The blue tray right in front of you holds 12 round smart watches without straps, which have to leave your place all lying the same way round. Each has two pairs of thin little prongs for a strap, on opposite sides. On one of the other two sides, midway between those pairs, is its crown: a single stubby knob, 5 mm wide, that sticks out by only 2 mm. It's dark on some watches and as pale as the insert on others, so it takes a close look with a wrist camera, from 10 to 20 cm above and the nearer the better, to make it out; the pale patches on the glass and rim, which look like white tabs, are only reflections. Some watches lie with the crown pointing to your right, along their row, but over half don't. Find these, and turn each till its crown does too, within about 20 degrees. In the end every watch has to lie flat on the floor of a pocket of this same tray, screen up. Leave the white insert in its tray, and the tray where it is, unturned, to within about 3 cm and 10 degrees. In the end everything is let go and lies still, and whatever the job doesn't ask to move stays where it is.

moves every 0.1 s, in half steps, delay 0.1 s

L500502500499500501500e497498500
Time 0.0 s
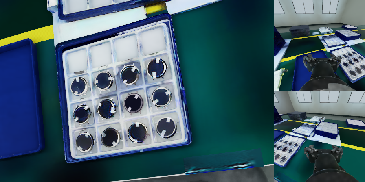C569 R522634297469561573592500539102e535591152 L357632276515558580598499482102e370582128

L494506500499504507500e487496502
L489512501497508516500e471490506
L483520501494512522500e455486508
L479524503492518527500e440480513
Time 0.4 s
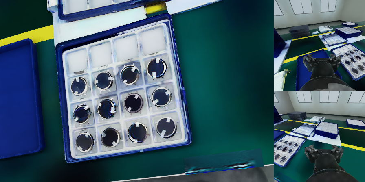C569 R522634297469561573592500539102e535591152 L355634277513561578597508477102e364580130

L473528506490522534500e426476519
L469528510492526541500e418470526
L467524516493530547500e411464533
L466522523493534550500e403458545
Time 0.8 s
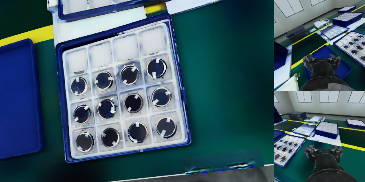C569 R522634297469561573592500539102e535591152 L348638279508568573585534459102e349574135

L468516533494540554500e398454556
L471512541496546558500e397450569
L480506552497550560500e399446582
L493502561500554559500e403442596
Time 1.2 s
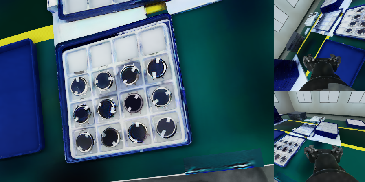C569 R522634297469561573592500539102e535591152 L342640288500572570547561436102e329564149

L511496572503560559500e411440608
L529496575506564559500e420440619
L549494580509568559500e430440631
L575498575510574558500e442442642
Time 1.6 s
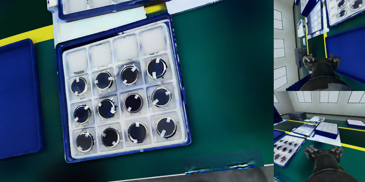C569 R522634297469561573592500539102e535591152 L348637304502568573484572433102e312552173

L597502571511578556500e457444650
L616508559513580552500e473450656
L637514545512582549500e490454658
L650520530514582545500e506460661
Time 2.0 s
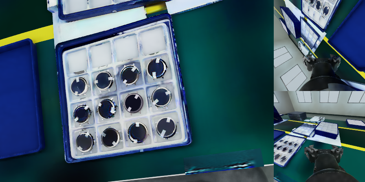C569 R522634297469561573592500539102e535591152 L372638318519565574427559467102e306542203

L661526510515584540500e520464658
L661536486515586537500e535472650
L660542466515584535500e547478645
L653546449513582530500e558484636
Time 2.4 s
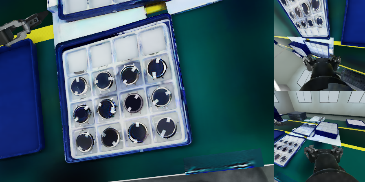C569 R522634297469561573592500539102e535591152 L406643317544565562410536526102e312535234

L645548434513580528500e566490627
L629548425513576525500e573496614
L617548415511572521500e575500602
L600546413512566516500e575502590
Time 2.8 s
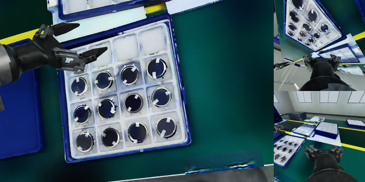C569 R522634297469561573592500539102e535591152 L435652301561569539435516574102e326534258

L585542412512560514500e575504578
L569540417511554512500e571506564
L557534425509548511500e565506553
L543530434508540510500e556506542
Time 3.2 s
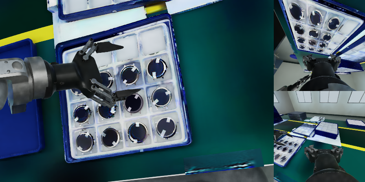C569 R522634297469561573592500539102e535591152 L450659284566572519468504595102e340534272

L533522446505532507500e544506532
L522518461503524506500e532504521
L510512480503514503500e519502512
L502504491e507502504
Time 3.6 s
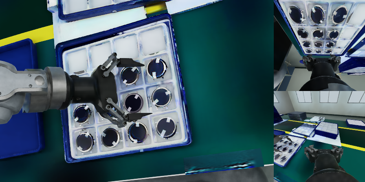C569 R522634297469561573592500539102e535591152 L455662276566574510486500599102e347535277

L500502497
hold
hold
hold
L513502501500498500460
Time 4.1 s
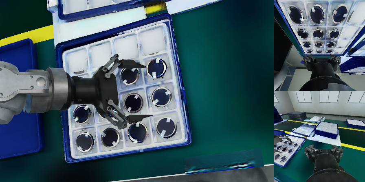C569 R522634297469561573592500539102e535591152 L455663276566574510486500599102e349536278

L529502504500498500460
L554502508500498500460
L569502513500496500476
L560500511501498499488e555510528
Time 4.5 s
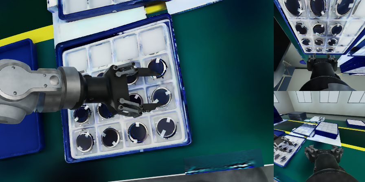C569 R522634297469561573592500539102e535591152 L464663277565575510484500599055e353538281

L543500509e546502520
L519502509
L507500507
hold
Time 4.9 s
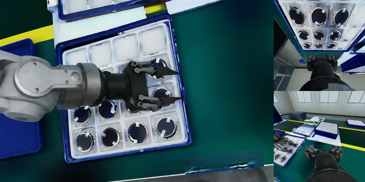C569 R522634297469561573592500539102e535591152 L470664278566574511484500599051e360539284

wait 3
L516500503
L530500506
L557498508
L571498510
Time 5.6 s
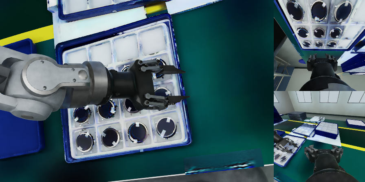C569 R522634297469561573592500539102e535591152 L475664279565575511483500599051e364541286

L564498509
L544500510
L520502507
L509498505
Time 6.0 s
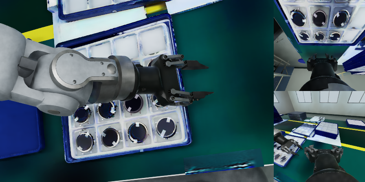C569 R522634297469561573592500539102e535591152 L486663280566574511484500599051e371543288

hold
hold
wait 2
L514500502
L531500504
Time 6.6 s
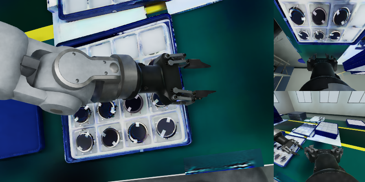C569 R522634297469561573592500539102e535591152 L486664281566575511483500599051e373544288

L558498507
L572498513
L563498514e531528504
L546500512e518528500
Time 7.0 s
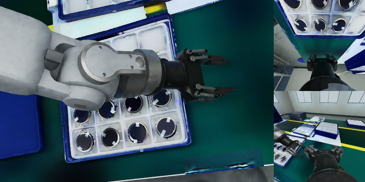C569 R522634297469561573592500539102e535591152 L499663282566574511484500599051e379547289

L522502506
L510498504
hold
hold
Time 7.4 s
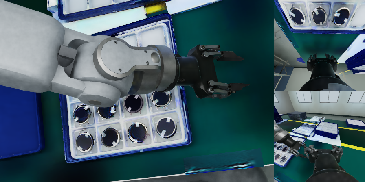C569 R522634297469561573592500539102e535591152 L501663283566574511484500599051e380550289

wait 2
L483496492493492496500
L467490483487486494500
L436488467477476498500
L420484452470472503500
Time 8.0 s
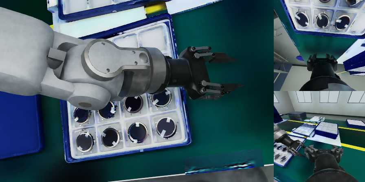C569 R522634297469561573592500539102e535591152 L494662281566574512473509596051e375549288

L409488445472470528500
L407494445474470549500e516444506
L420488442474474552500e545446513
L412498445473474557500
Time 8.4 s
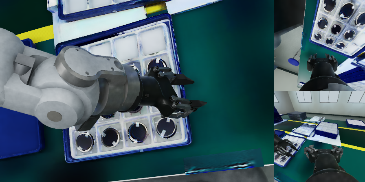C569 R522634297469561573592500539102e535591152 L474662270539592507447516583051e372543288

L411504452473470554500
L413506459474468552500
L412512464478468545500
L422514467485470535500e506522503
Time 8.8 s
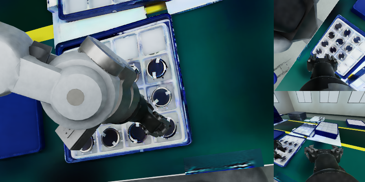C569 R522634297469561573592500539102e535591152 L455663260502600492426507566051e379540289

L433514472489474525500e487528499
L451512474491480516500
L474506493498490509500
L489504498
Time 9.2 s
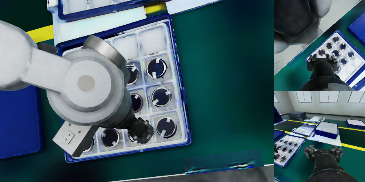C569 R522634297469561573592500539102e535591152 L445666255490598485417500555051e379542289

hold
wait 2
L496510499
L496520496
L497524494
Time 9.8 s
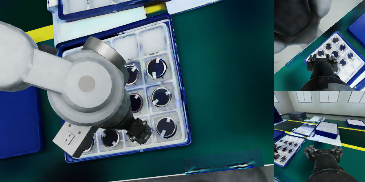C569 R522634297469561573592500539102e535591152 L444667255490598486416499555051e379543289

L500524497
L500514500499500499487
L501504501500498500487
L501498501500500500491
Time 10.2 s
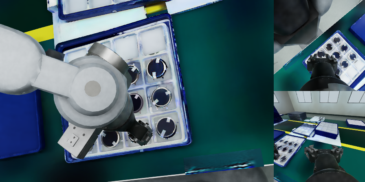C569 R522634297469561573592500539102e535591152 L444670255490598485416500555045e379545290

L500498503500500500493
L501490501501500499493
L501482501501500499493
L501482499497486500490
